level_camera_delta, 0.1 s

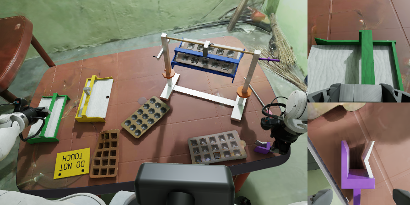R 326 777 310, -9 100 4, 32 -1 95, 55. L -617 747 518, 0 65 76, 100 1 -1, 33. Camera 851, -12 82 56, 99 14 0

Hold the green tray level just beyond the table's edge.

R500500500500500500501 L499483501501500500467
